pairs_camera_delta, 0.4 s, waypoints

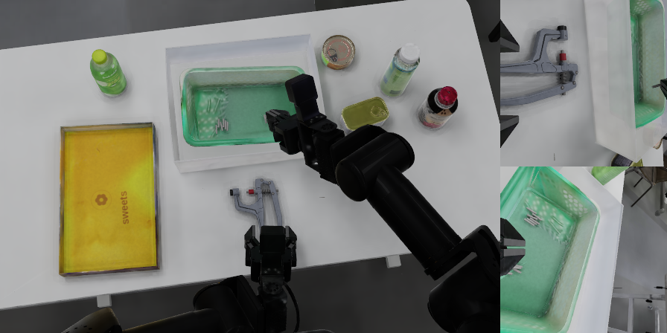R 48 -100 1320, -48 -34 81, 85 -43 32, 3. L 42 138 1340, 1 -56 83, 100 1 -1, 63. Camera 1368, 0 -27 -96

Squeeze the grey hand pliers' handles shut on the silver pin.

R: position x=-1 y=-18 z=+36 rotation rx=+0.8 ry=+3.8 rz=+2.4 grip=-3 | L: position x=+0 y=+0 z=+0
